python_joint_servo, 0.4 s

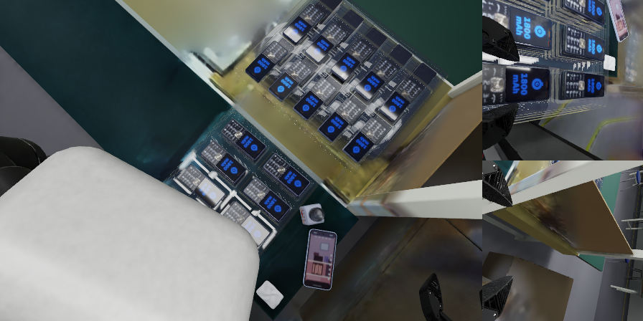R joints 3 -8 -46 -129 31 46 93, 386 -441 259, 76 32 -57, 41 -91 3, 92. L joints 73 24 2 -132 -34 -12 -49, -11 86 61, 3 -71 -70, -100 -4 0, 60. Camera 183 -34 891, 13 12 -99, 69 -73 0
right.servo_j([0.045, -0.144, -0.803, -2.252, 0.542, 0.807, 1.621])
right.gripper.move(0.092)
left.servo_j([1.280, 0.425, 0.030, -2.297, -0.595, -0.207, -0.859])
left.gripper.move(0.060)

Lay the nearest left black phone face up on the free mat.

left.servo_j([1.285, 0.424, 0.030, -2.294, -0.605, -0.208, -0.855])
left.gripper.move(0.040)
